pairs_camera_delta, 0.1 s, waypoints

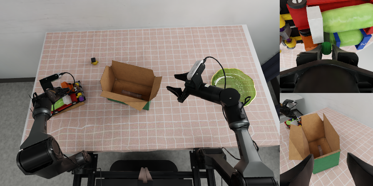R 139 -45 699, -73 -27 62, 55 -78 31, 58. L -428 -5 881, -20 -15 97, -92 37 -13, 19. Camera 915, -2 -37 -93

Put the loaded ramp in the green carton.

R: position x=+1 y=+1 z=+0 rotation rx=-0.1 ry=+0.2 rz=+0.1 grip=+1 | L: position x=+8 y=-16 z=-59 rotation rx=+0.3 ry=+0.8 rz=-0.2 grip=-19
